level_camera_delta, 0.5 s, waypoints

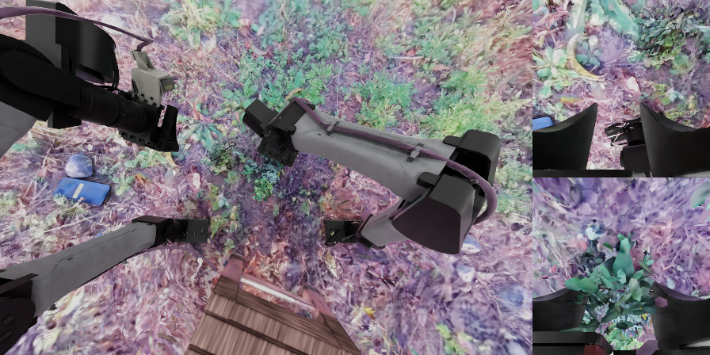R 42 508 185, 11 95 30, 90 4 -44, 71. L -259 369 170, 10 96 28, 94 0 -35, 57. Camera 550, 1 98 20, 100 -1 0

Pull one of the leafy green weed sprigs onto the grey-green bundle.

R511519491496500494459 L500500500500500500501
